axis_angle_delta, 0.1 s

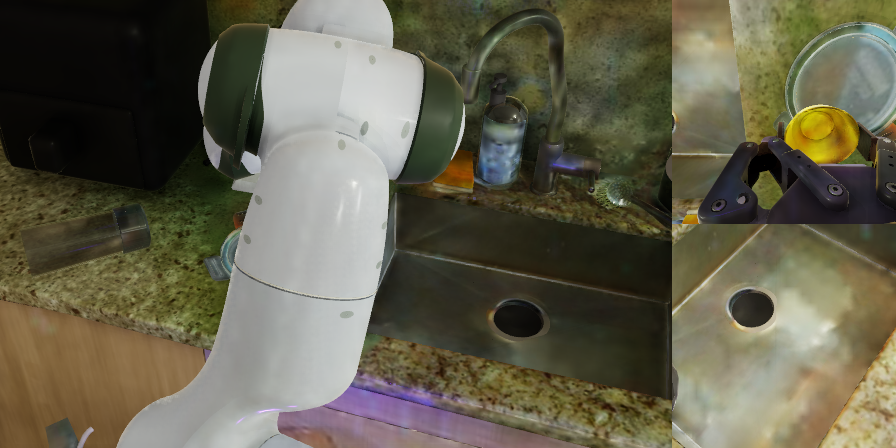R 619 -233 222, 14 -9 -99, 61 79 1, 71. Camera -399 77 1032, 74 -27 -61, -34 -94 0

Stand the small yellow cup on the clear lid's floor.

position: 1.0 2.9 -1.4; rotation: -0.15 0.97 0.19 1.3; gripper: 3.1
